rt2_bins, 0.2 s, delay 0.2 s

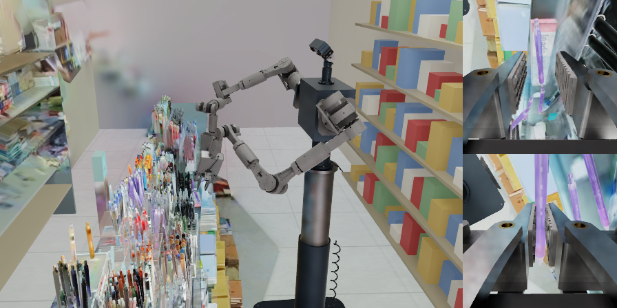R 452 -177 81, 8 -3 -100, 89 -44 9, 8. L 496 30 101, 22 -40 -89, 98 7 21, 26. Camera 556 1836 912, -10 -93 -34, -99 10 0

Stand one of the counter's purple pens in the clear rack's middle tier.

0 130 159 150 123 115 140 255 122 137 152 119 121 114 169
